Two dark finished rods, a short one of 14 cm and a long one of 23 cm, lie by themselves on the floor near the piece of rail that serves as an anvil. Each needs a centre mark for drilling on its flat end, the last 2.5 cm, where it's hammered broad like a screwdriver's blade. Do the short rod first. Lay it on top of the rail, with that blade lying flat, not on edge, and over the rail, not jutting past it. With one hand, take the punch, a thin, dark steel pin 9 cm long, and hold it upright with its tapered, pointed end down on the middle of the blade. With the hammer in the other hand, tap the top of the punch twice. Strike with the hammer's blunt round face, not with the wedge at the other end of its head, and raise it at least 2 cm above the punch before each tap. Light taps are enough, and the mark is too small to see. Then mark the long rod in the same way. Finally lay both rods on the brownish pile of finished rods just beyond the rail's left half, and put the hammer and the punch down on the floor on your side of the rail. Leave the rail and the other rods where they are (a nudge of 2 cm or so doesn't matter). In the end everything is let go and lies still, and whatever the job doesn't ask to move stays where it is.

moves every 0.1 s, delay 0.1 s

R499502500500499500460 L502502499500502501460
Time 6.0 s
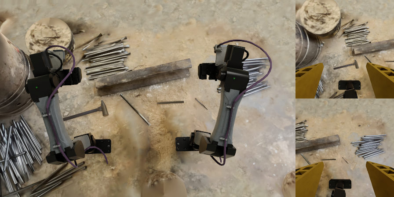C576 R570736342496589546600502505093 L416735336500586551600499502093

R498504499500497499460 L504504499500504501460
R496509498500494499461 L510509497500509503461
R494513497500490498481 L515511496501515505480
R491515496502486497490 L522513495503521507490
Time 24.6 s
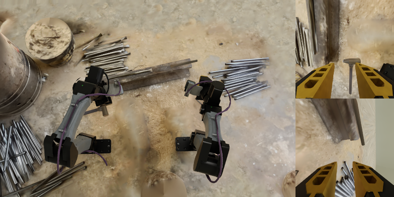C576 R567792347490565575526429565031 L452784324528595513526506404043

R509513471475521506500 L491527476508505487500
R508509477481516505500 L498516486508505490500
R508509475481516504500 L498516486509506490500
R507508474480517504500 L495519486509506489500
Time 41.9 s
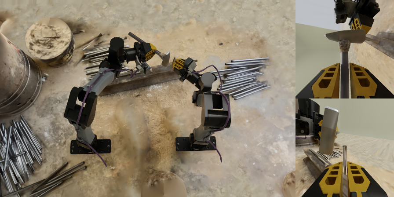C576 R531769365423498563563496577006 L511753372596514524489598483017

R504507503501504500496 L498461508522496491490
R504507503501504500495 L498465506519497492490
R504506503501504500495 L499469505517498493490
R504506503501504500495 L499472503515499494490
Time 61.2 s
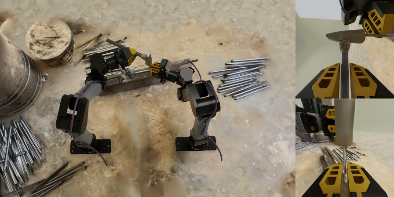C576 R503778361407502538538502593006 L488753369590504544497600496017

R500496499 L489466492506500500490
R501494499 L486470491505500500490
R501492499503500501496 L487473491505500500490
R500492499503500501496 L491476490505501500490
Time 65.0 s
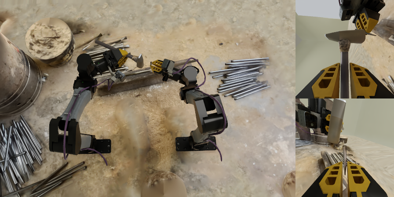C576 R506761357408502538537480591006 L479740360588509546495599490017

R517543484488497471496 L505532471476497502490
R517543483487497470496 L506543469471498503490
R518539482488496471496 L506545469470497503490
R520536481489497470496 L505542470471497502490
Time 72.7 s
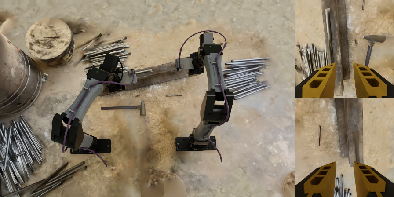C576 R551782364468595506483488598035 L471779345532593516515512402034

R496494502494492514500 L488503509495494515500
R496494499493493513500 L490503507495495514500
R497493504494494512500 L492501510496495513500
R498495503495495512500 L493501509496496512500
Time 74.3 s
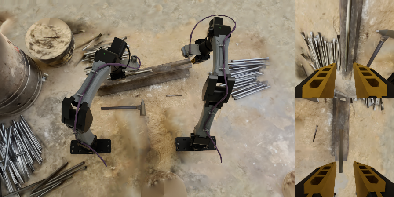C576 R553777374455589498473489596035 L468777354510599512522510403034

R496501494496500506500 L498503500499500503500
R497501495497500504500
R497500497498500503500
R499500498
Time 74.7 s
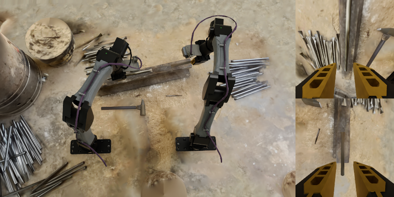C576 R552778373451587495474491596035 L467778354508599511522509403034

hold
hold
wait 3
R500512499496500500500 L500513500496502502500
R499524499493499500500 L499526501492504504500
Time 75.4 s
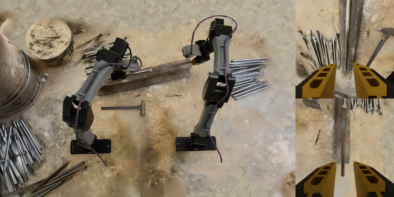C576 R552778373450586495474491596035 L467778354507599511522509403034

R500529499491499500500 L498532500491504504500
R500527499492499500500 L498531499491503504500
R500518499494499500500 L498521498494502503500
R500511499496499500500 L498515499495502502500
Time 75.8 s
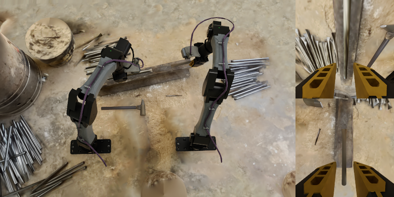C576 R552787372449585487474500597035 L467787354503600501521501402034

R500508499 L498512499496502501500
R500506499498500499500 L498510499497502501500
R500505500 L498508499498502501500
R500507500498500499500 L498507499
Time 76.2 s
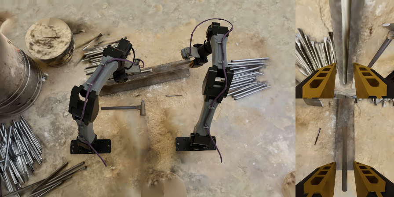C576 R552789372449584485474502596035 L467790354502600499520498402034

R500506500498500499492 L498506499498501501492
R500505500499500499492 L498505499498501500492
R500505500499499499469 L498505499499501500470
R500505500499499499473 L498503499499501500473
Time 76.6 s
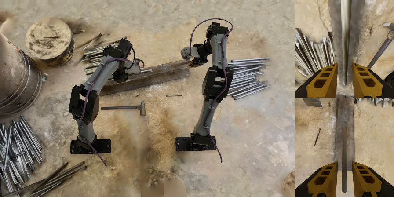C576 R552789372448584484474502597009 L467790354502600498520498402010

R501505500499499498492 L499503499499502500491
R501505500499500498492 L499503499499502500491
R501505500499500498492 L499503499499501500491
R501498500 L499498499
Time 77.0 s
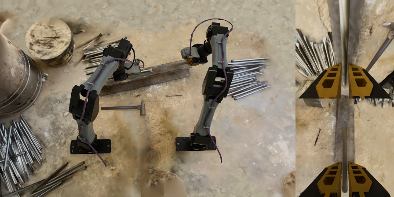C576 R552789372448584484474502597010 L467790354502600498519498402010

R502492500501500498492 L500493499500501500491
R502477500505500498492 L500478499
R502463500509500499492 L500463498
R501456501511500499492 L499459499
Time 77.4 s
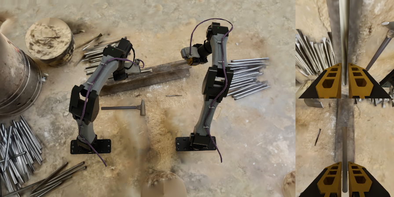C576 R552789372448584484474502597010 L467787354502600498518498402010

R500450501513499499492 L498464496
R500453500512500499492 L496479491
R500459499511500499492 L496488491
R500466498508500500492 L497493493
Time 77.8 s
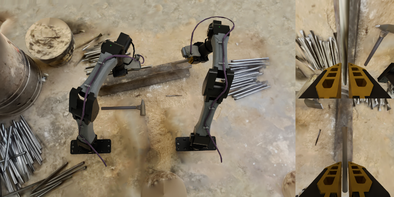C576 R552784373448585488474498597010 L467779354502600499518498402010

R500471498507500500492 L498494496
R500472499507500500492 L499493498
R500472499508500500492 L500494498
R500473500507500500492 L500494499
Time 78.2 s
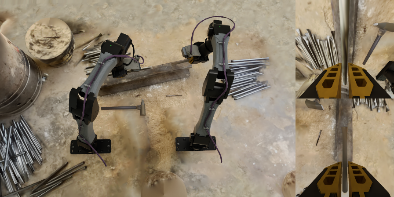C576 R552782372449585489474497596010 L467779354501600497518497402010

R500478500506500500492 L500495499
R500488500503500500492 L500496500
L500497500
R500503500 L500497500
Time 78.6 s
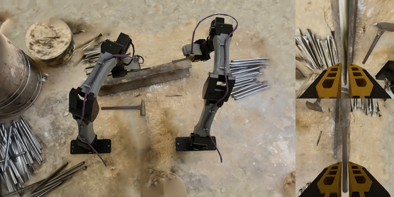C576 R552776372449586494474492596010 L467778353501600497518497402010

R500503501 L500497500
R500503501 L500497500
R500503501 L500497500
R500503501 L500497500
R500503501 L500498500
R499503501 L500498500
R499503501 L500498500
R499503501 L500498500
R499503501 L500498500
R499503501 L497498504501501499491
R499503501 L494498508501503500491
R499503501 L485498519502509500491
R499502501 L476499529502513500491
R499501501 L478504524500512501491
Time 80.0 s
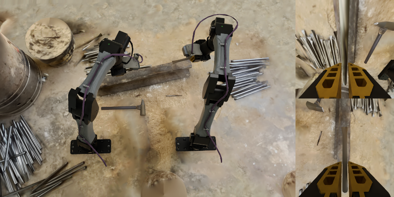C576 R552776372449586493474492596010 L464774358503600502513502401010

L477514525498514503491
L476522526496518504491
L476523528496518504491
L471527532497519504491
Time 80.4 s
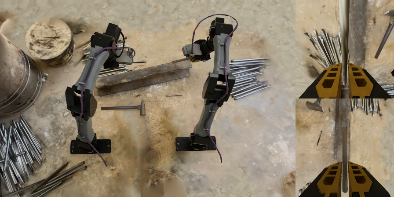C576 R552776372449586493474492596010 L458774367503600505500505400010

L471531531497521504491
L476532527497520504491
L477538527498520503491
L478542530499521503491
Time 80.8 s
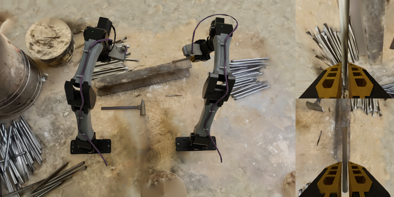C576 R552776372449586493474492596010 L450778374502600503483504401010

L480542532500520502491
L479546535501520502491
L479548535501520502491
L481544532502518501491
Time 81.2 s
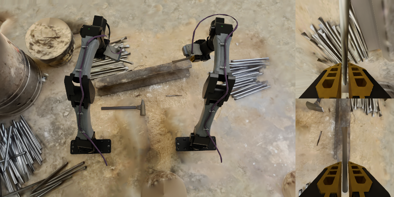C576 R552776372449586493474492596010 L444787381501600504466504406010

L483545529501516501491
L485547526499515501491
L490547520497511501491
L494548514496507500491
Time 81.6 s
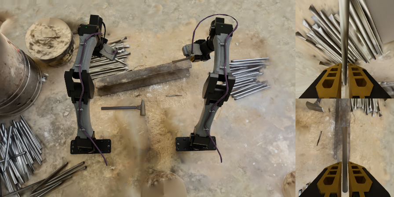C576 R552776372449586493474492596010 L440795388500600504454504411010

R495500502501501500492 L496545507495504500491
R489500504500502501492 L497542505495503500491
R476500508500506501492 L497538504495502500491
R463500513500508501492 L497536504495501500491
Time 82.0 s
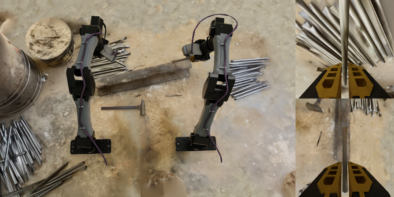C576 R550776373448585493475493597010 L440802389500600501451501413010

R463501514501508501492 L497532504496501500491
R462500514501510501492 L496529503496500500491
R463500515501513501492 L497527502496500500491
R460499517501514501492 L496527502496500500491
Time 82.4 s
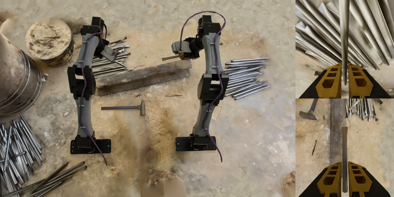C576 R538777376448585495481494598010 L440804390500600500451500413010

R467496515502512502492 L496527500496500500491
R466494516503512502492 L496526499496500500491
R465494518503513502492 L496526499496500500491
R461494520503513502492 L496526499496500500491
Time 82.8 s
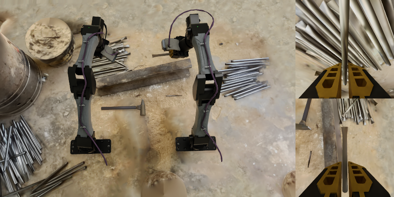C576 R526778379447585498490496599010 L440805390500600500451500413010

R467495517503511502492 L496525499496500500491
R466495519504511501492 L497522499496500500519
R465496524504513501492 L497513499498500500519
R460496528505514501492 L499504499500501499515
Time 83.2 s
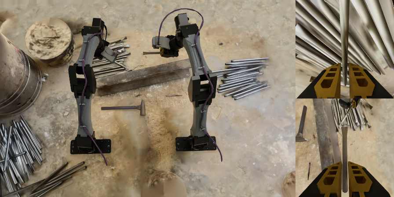C576 R515777380445584500499499600010 L439810390500600497451497413027

R467497526505511500492
R468502525505512500492 L500498500
R468504526505514499492 L500496500
R462506528505515499492 L500495500
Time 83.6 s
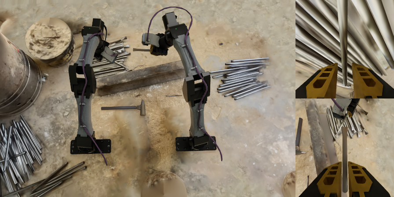C576 R503777383444583503507501600010 L439810390500600497450497413027

R470503526506512499492 L500495500
R468506525507512500492 L500493500502499499500
R468508525507514500492 L500491500
R463511527508515500492 L500489500
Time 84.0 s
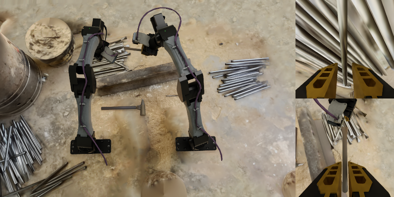C576 R492780385445583506515503599010 L439810390500600497450497413027

R470510525508513500492 L500489500
R467511524508513501492 L499482498504499499500
R466510526509514501492 L498475497505499499500
R462513527509516501492 L497468495505499499500
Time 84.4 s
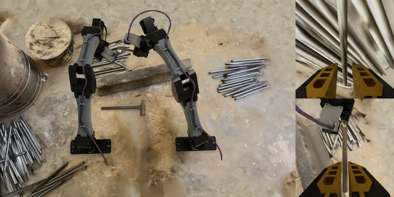C576 R482786386446584509523504597010 L439810389500600497450498413027

R468510525509513501492 L497467497505499499500
R466508525509513502492 L495460492506498499500
R464504528510514503492 L492455484505497499500
R459505530511516503492 L489450478504496499500
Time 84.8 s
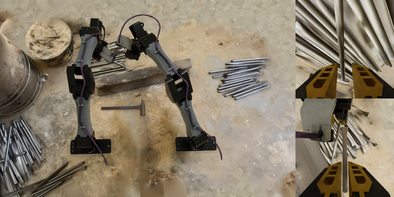C576 R472793386448585512531506595010 L437806387500600498451498413027

R467503526510513503492 L491455485505497499500
R472505523509512502492 L489458479503496499500
R476505524509512502492 L487462469499495499500
R475506527510512502492 L483461461497494499500
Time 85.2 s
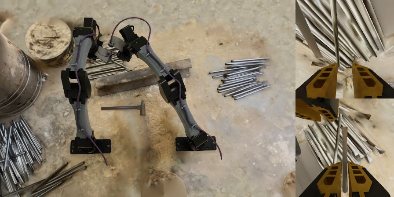C576 R463798387449585515538507592010 L432797383500600502455502411027

R481503526510510502492 L487464468498495499500
R484505522509508501492 L487462466498495499500
R488506520509507501492 L487463462497495499500
R491504521509507501492 L489467462496496499500
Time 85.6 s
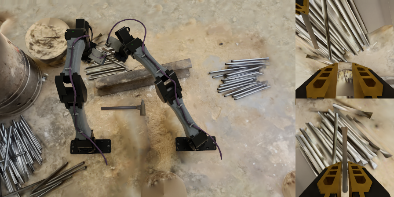C576 R459803388451585516542507590010 L426790377500600501459500409027

R493507520508506500492 L490469466497496499500
R492510520508505500492 L494472471497497499500
R492509520509504501492 L499479476497499499500
R494508517508504500492 L501483480
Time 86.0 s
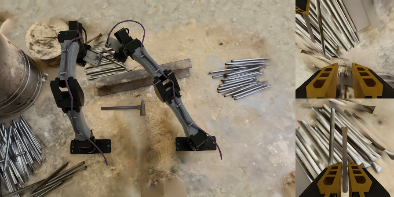C576 R459808389452586516544508590010 L423785371500600499463499407027

R494504517508504500492 L503484483
R494506517508504500492 L503484484
R495503516508504500520 L503484485
R497501514508504500520 L503484485
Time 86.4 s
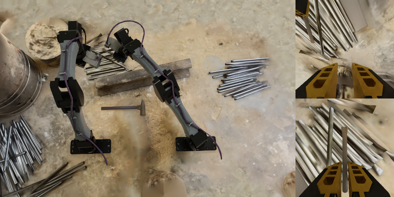C576 R458808390451586517544507590013 L423785370500600497463498407027

R497498514508504500515 L502486488
R497496514508504500500 L502490492
R497484513509504501500 L502497496
R497472514511504502500 L501502498
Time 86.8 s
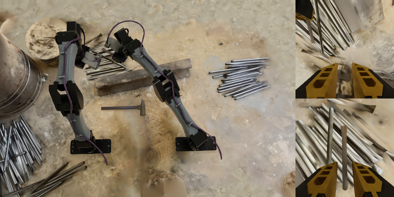C576 R458808390451586517544507590028 L423780367500600498463498407027

R499464511511504502500 L501503500
R500458510511504502500 L501503501
R500451510511504503500 L500502501
R500449510511504503500 L500502501
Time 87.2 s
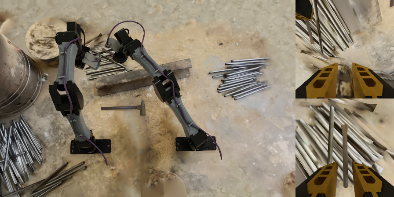C576 R459806389451586517544507590028 L423781367501600497463498407027

R502454508510504502500 L500502502
R503461507509504501500 L500502502
R503466506508504500500 L500502502
R504470506507504500500 L500502502
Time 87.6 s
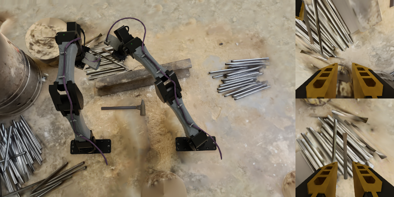C576 R459799389450584519544506590028 L423781367501600497463498407027

R504469506507504500500 L500502502
R503466506508504500500 L500502502
R502464508509504501500 L500501501
R500464510510504502500
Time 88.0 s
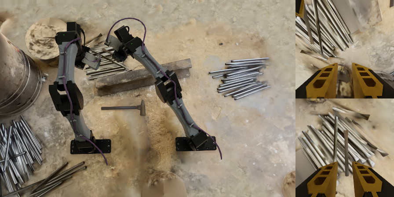C576 R460799387451586517544507590028 L423781367501600497463498407027

R500465511510504502500 L500501501
R500467511510504502500 L500501501
R500469511510504502500
R500470511510504502500
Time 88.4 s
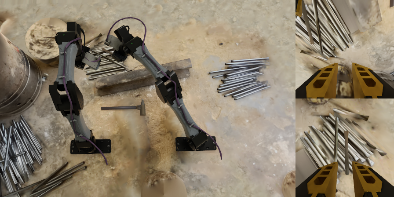C576 R460797388451585518544506590028 L423781367501600497463498407027

R499473510509503502500
R497481510508502502500
R496493507505501501500
R497503504
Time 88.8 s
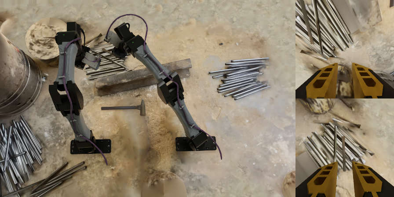C576 R460789390450583526546500589028 L423781367501600497463498407027

R499505502
R499505501
R500506500
R501506500
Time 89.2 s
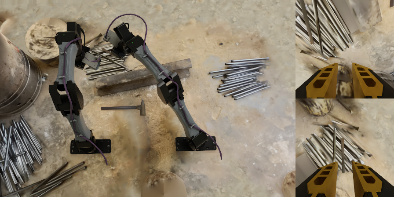C576 R460789390450582527546499589028 L423781367501600497463498407027

R501506500
R501506500
R501506500
R501506500
R501506499
R501506500
R500506499
R500506499
R500505499
R501505500
R500505500
R500504499
hold
R500498499
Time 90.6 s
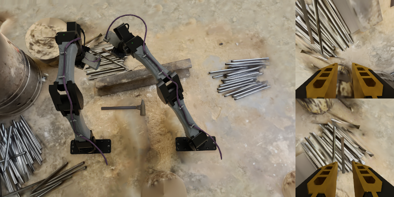C576 R460791390451583526546500589028 L423781367501600498463498407027

R500497499
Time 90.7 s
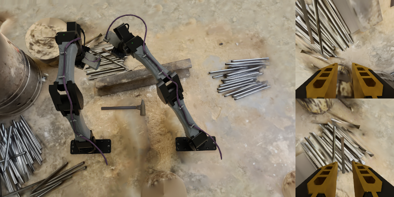C576 R460791390451583526546500589028 L423781367501600498463498407027

done
